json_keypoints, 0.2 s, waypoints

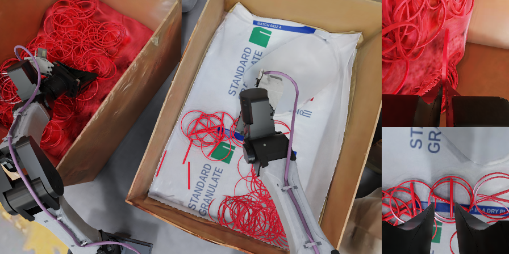R 434 -58 264, 59 0 -81, -2 -100 -2, 26. L 473 418 190, 79 -28 -55, 45 -35 82, 3. Camera 231 57 1097, 17 4 -98, 23 -97 0
{"right": {"points": [362.9, -58.3, 361.4, 434.0, -34.8, 264.9, 433.1, -80.6, 263.9]}, "left": {"points": [378.8, 451.1, 256.8, 478.3, 413.7, 199.9, 467.9, 421.9, 180.9]}}

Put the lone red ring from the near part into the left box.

{"right": {"points": [362.9, -65.1, 350.6, 436.1, -45.5, 254.7, 434.6, -91.3, 255.2]}, "left": {"points": [377.3, 448.1, 242.0, 474.3, 410.0, 181.5, 464.8, 416.8, 165.3]}}
